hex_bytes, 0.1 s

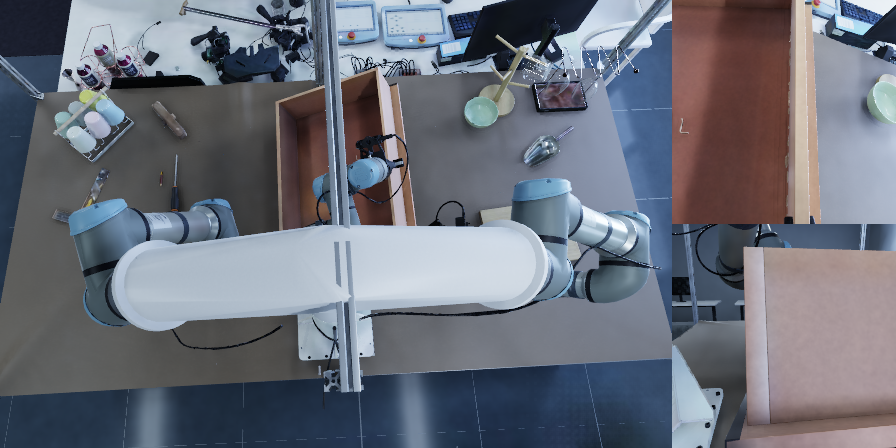R 262 1461 421, -96 25 8, 9 0 100, 0. L 168 1341 632, 34 82 47, 90 -42 9, 11. Camera 1633, 0 95 31, 100 0 0

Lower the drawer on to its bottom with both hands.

7B48097E6800800800FFA7E881282F81D7FE80FFFA
